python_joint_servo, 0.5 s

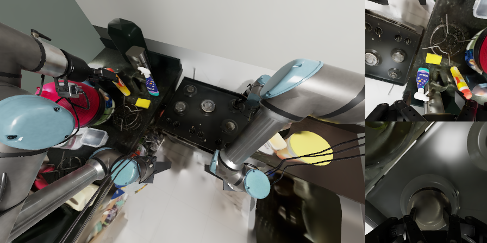R joints 64 -55 110 -148 -86 -51, 592 -429 39, 9 4 -100, -42 91 0, 58. L joints 72 -127 112 -103 -82 -16, 370 366 525, 49 -1 -87, 0 100 -1, 87. Camera 68 8 855, 36 7 -93, 7 -100 -4
right.servo_j([1.110, -0.963, 1.920, -2.590, -1.495, -0.889])
right.gripper.move(0.058)
left.servo_j([1.255, -2.220, 1.952, -1.794, -1.428, -0.278])
left.gripper.move(0.087)

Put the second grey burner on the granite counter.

right.servo_j([1.115, -1.002, 1.917, -2.549, -1.495, -0.884])
right.gripper.move(0.018)
left.gripper.move(0.088)
